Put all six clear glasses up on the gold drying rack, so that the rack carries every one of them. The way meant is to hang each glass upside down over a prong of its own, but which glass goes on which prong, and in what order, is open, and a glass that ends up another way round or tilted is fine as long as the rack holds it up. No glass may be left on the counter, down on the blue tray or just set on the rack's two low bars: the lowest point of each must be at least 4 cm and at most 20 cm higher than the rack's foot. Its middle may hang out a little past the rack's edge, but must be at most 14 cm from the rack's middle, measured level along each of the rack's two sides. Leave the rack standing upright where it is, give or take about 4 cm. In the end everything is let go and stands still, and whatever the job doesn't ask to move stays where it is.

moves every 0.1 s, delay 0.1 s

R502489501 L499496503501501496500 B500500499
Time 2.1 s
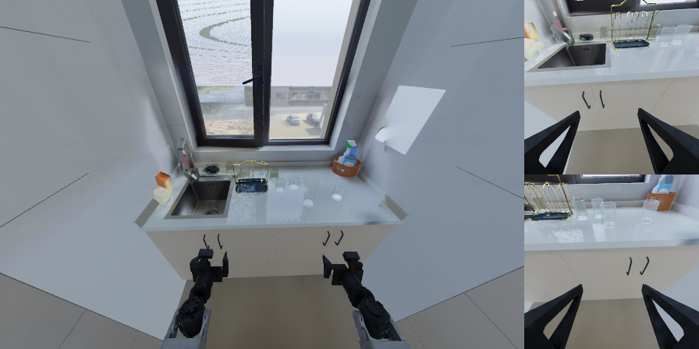C535 R577660327501538593600501499090e570648168 L452656329499534594600504500089e458648170 E500536

R506478502 L497491507503501493500
R505466502502500503500 L496487508504501491500
R504460502504501506500 L497482509505501490500
R502462500504501508500 L497481508504501490500
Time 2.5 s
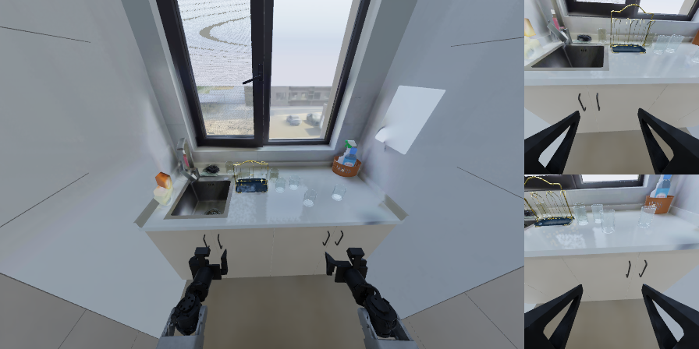C535 R578651327500537593600504498090e570648169 L452654331504531595600494498089e459649171 E500536

R502465502504500509500e503503506 L496485506504501492500e496502506
R506468504504499507500e510504508 L497488504503501494500e493501503
R508473505504499504500 L497492502502501496500
R508477504503500503500 L496494501502500497500
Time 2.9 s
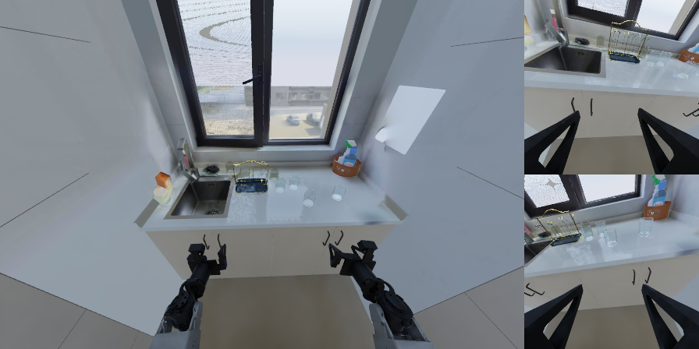C535 R579638328496531595599516499090e569649172 L452649332509527596598482496089e459650173 E500536

R502487502502499503500 L497495502
R504491503502499503500e513502504 L498496502
R509494504e518502505 L498497501e492500501
R510494505501499500500 L498498501e492500500
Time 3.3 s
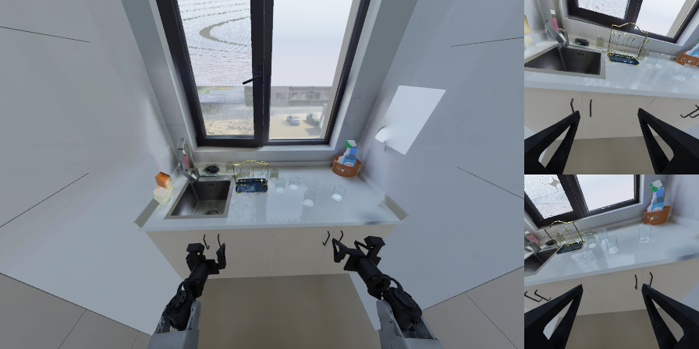C535 R580633329494528596598522500090e570650174 L451648333510526596598480496089e459650173 E500536

R510494505 L498498501
R507496504500499501500 L498498501
R506496504
R507496504501500501500
